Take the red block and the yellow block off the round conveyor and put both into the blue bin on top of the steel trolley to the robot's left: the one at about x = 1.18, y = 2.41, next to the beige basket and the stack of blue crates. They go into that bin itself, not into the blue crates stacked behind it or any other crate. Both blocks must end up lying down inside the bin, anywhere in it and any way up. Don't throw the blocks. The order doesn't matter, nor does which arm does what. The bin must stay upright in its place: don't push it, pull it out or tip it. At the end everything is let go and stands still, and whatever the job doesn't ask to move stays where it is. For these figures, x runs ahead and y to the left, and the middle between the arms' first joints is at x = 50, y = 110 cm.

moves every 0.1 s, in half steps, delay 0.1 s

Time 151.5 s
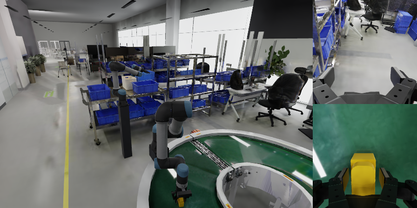C522 R548775450500600500401500486032 L470638941585542531541484410085

R500498500500500500468
R500498500500500500470
R500498500500500500470
R500470500500500500470
R500440500
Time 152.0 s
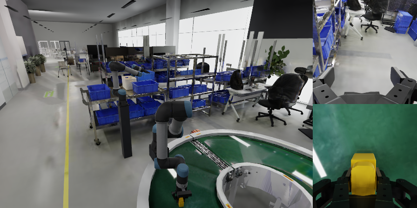C522 R548775451500600500401500486030 L470638941585542531541484410085

R504396506
R508360513498498499490
R532352543496492494490
R553352569491484489490
R575364597487474481490
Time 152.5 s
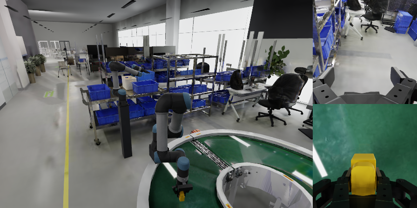C522 R550757452501600499401501485030 L470638941585542531541484410085

R565402583489476482490
R574412595486470478490
R581416603483466475490
R591410617480460472490
R601402627479456468490
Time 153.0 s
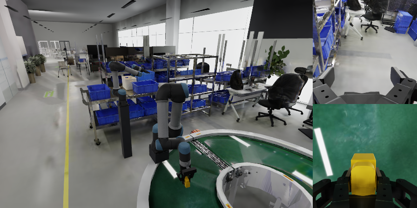C522 R561741466513599492405510470030 L470638941585542531541484410085

R580424601483466475490
R581422603484464473490
R584420609482464473490
R593412618481460470490
R600404629479456468490
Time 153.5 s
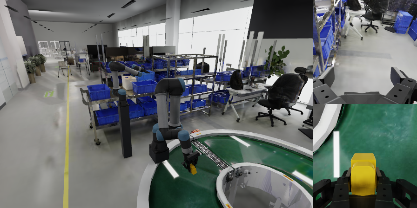C522 R574728482529595487415519451030 L470638941585542531541484410085

R577426602483466475490
R581424605483464475490
R582420608482464473490
R591412619481460470490
R598404628479456468490
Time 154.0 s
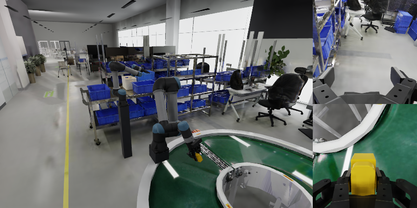C522 R587715498545588484429525434030 L470638941585542531541484410085

R577426604483466475490
R580424607483464475490
R581420610483464475490
R590410621481460470490
R597402630479456468490
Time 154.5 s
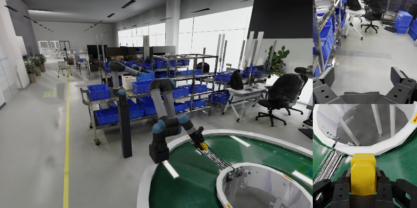C522 R600702514560579486447526419030 L470638941585542531541484410085

R577424604483466475490
R578422607484464473490
R581416610482464473490
R591406619481460470490
R598398628479456468490
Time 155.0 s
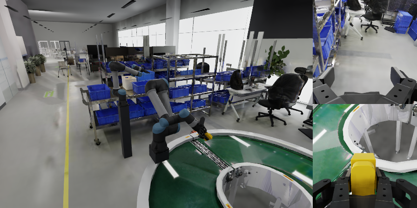C522 R613689531573568492467524408030 L470638941585542531541484410085

R575420602483466475490
R579418605484464473490
R581416610482464473490
R591406619481460470490
R597398630479458468490
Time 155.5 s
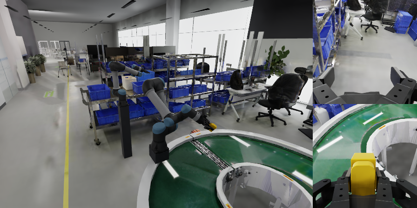C522 R625676547582557501489517402030 L470638941585542531541484410085

R575420602483466475490
R576418606483466475490
R579416609482464473490
R589408619481462470490
R596400629482464473490
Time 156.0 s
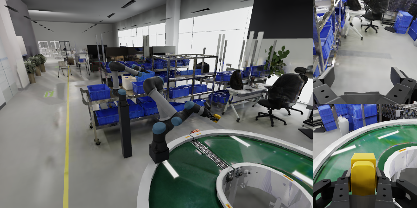C522 R638662564589545512510508401030 L470638941585542531541484410085

R575424602487474481490
R577422604491478484490
R555444575492486491490
R539462553496492494490
R523478533497496497490
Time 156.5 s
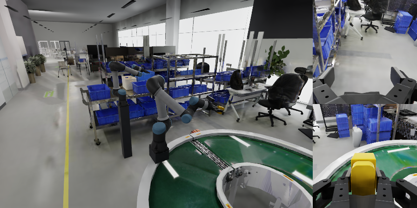C522 R649651578590538521522500403030 L470638941585542531541484410085

R513490519
R505496510
R504498506
hold
hold
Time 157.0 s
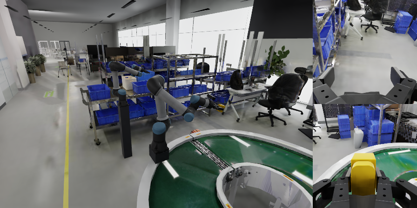C522 R650649580590537521523499403030 L470638941585542531541484410085

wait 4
R499502508500498500490
R504502537503490499490
R512502584504480495490
R517504643505466491490
R515506706506452487490
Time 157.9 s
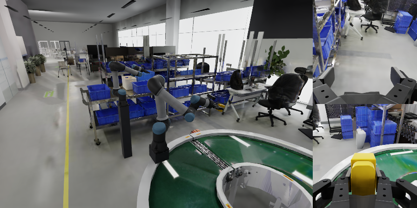C522 R652650586590536526528500404030 L470638941585542531541484410085

R505512768509440486490
R498512723508450488490
R477520767510442489490
R444530808513432487490
R448526755510444489490
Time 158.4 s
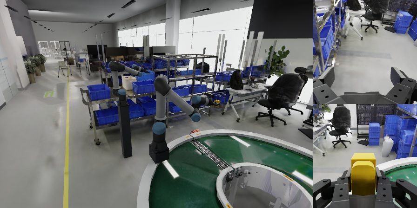C522 R652651623581529552554501416030 L470638941585542531541484410085

R408538803513434487490
R422532725510450491490
R377546775511438491490
R398538708509452492490
R341554763513438492490
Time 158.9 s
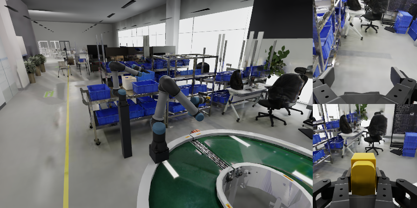C522 R639657663562521576577502436030 L470638941585542531541484410085

R371544701510452495490
R307562747513438494490
R344550688510452495490
R277570722513438494490
R321556667510452497490
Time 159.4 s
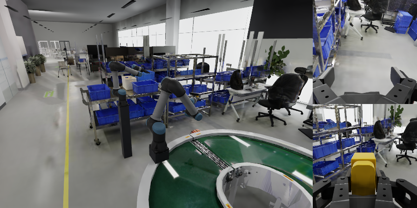C522 R616665696539514591592502460030 L470638941585542531541484410085

R256576692512440496490
R307560641510454497490
R244578658511444498490
R301560614509456499490
R246576621511448498490
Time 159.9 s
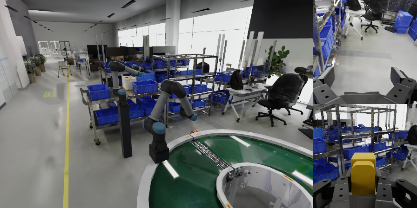C522 R583675722513508599599502487030 L470638941585542531541484410085

R304558588507460498490
R259572588509452499490
R235580577509448499490
R284566558509458499490
R280568546508458501490
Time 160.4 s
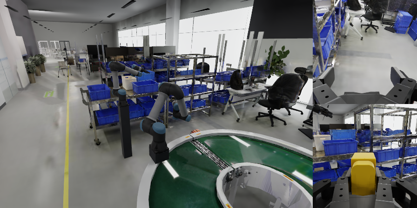C522 R548685736488503599599501512030 L470638941585542531541484410085

R306562531506464500490
R341550520506472500490
R388536513504480501490
R432522507502488501490
R463512502500494500490
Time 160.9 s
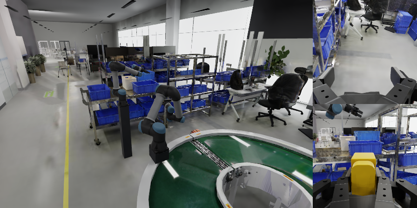C522 R524692739473500596596500527030 L470638941585542531541484410085

R482506502
R491504501
R496504501
R498502499
R498502499
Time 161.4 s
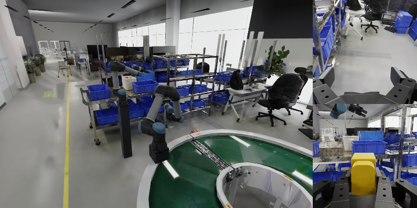C522 R522693740472500596596500528030 L470638941585542531541484410085

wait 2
L508502496
L528504486495504496500
L561508468489508490500
L601514444482514485500
L643520415473522480500
L679526381463528477500
